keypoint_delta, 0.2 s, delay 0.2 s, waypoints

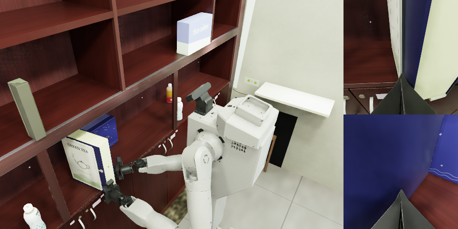R -405 1236 1145, -97 10 -23, -24 -3 97, 0. L -410 1240 1032, -78 12 61, 62 1 79, 0. Base. Camera 1292, 0 56 83, 100 0 0

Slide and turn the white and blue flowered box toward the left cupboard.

R485501466495499521498499522 L484500477499500500499500500 B500500500
